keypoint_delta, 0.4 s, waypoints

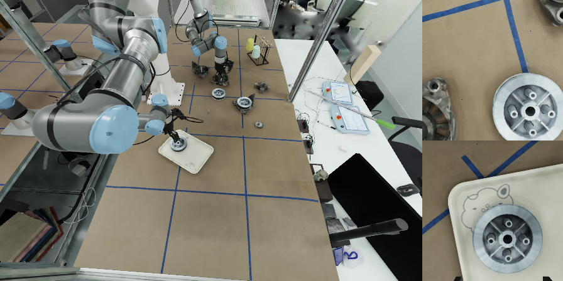R -238 899 637, 0 100 0, 72 0 -69, 88. L 67 903 1192, 0 100 0, -32 0 -95, 87. Camera 1004, 1 82 57, 100 -1 0

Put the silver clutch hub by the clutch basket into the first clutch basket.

R500500500500500500500500500 L496500495500500500500500500
